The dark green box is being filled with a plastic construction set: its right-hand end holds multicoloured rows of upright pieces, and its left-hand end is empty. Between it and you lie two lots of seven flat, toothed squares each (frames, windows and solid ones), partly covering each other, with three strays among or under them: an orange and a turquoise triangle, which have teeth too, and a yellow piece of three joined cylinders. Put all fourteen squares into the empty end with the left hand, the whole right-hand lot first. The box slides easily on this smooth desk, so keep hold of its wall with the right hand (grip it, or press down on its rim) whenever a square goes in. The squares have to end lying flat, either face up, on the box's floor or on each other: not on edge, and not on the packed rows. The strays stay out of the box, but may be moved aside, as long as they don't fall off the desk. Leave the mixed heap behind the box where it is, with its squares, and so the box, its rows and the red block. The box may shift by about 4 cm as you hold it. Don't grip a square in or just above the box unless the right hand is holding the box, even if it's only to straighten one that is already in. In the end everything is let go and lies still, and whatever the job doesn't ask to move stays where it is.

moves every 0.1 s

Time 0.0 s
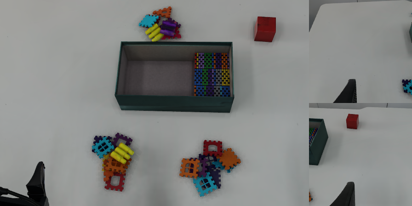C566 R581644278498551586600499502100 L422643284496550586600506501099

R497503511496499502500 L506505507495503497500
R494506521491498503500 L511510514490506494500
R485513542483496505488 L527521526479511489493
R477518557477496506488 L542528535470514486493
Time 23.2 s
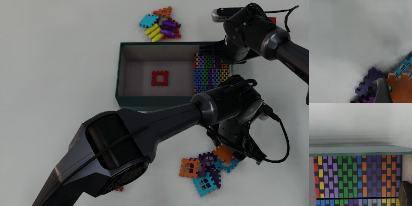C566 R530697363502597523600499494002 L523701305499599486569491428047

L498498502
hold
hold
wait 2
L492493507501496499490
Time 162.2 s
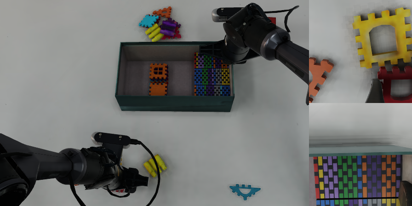C566 R530697363502597523600499494002 L457712291498600509599503484058

L494504495
L494504495
L495504495
L495504495
L494504495
L494504495499499501477
L495504495499499501477
L497503495499500500486
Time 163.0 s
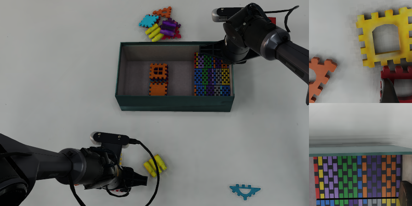C566 R530697363502597523600499494002 L456712291497600509599504485038

L497504494
L496504494
L495504494
L495504494
L495495494
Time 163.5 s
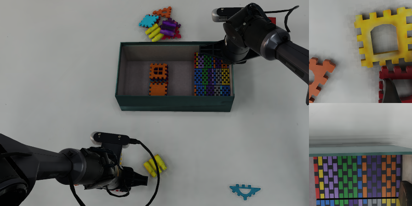C566 R530697363502597523600499494002 L456712291498600510599503485036

L495486493
L497474498497499501500
L499466503497497501500
L502470506497497500500
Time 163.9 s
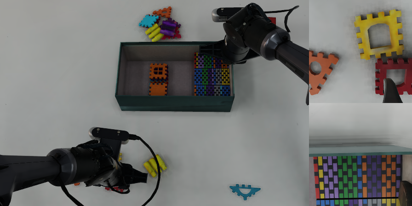C566 R530697363502597523600499494002 L457704292498600508599503485035

L502477506497497500500
L500488503497498500500
L499494501
L498497499
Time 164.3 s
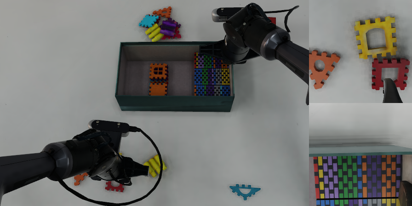C566 R530697363502597523600499494002 L457701294497600506599503486035

L498497499
L498498499
L499498499
L499498499
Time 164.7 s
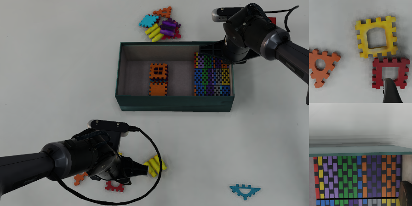C566 R530697363502597523600499494002 L457700293498600506599503486035

hold
hold
hold
hold
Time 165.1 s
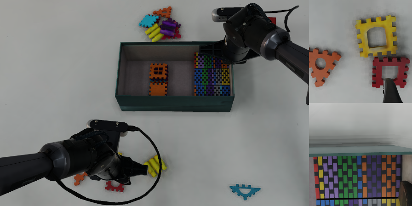C566 R530697363502597523600499494002 L457700293498600506599503487035

L497497494501501500518
L495494489503502500518
L494494487503503500519
L493496486502503501510
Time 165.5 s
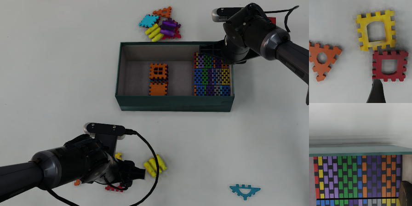C566 R530697363502597523600499494002 L456698291500600508599502486058

L495498491501502501506
L496500495
L497501497
L498502498
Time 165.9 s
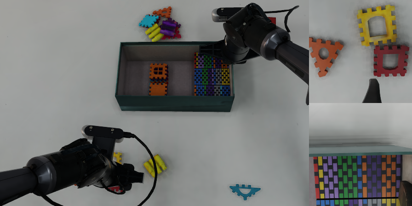C566 R530697363502597523600499494002 L456697290500600509599502485061

L498502498
L498502498
L498502498
hold
hold
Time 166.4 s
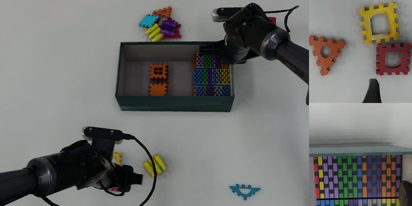C566 R530697363502597523600499494002 L455697289499600509599503485061

hold
hold
L500511501
L499523501500500499500
L499534502501500498500
